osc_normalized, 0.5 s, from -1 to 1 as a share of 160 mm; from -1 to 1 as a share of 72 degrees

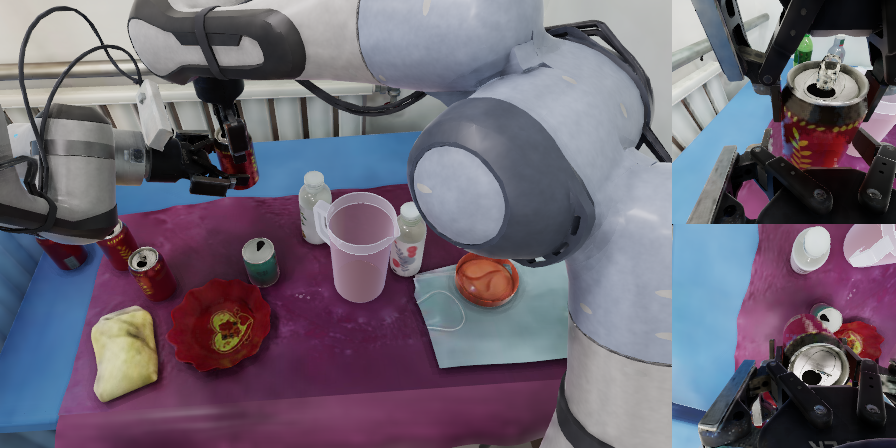R 554 110 290, 0 1 -100, -94 -34 -1, 67. L 556 106 248, 31 -85 -42, -94 -34 0, 88. Camera -70 -38 818, 64 -2 -77, -6 -100 -2

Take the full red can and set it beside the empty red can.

[-0.001, -0.002, 0.001, 0.000, 0.000, 0.000, 0.38, 0.007, 0.001, -0.004, 0.000, 0.000, 0.000, -0.99]
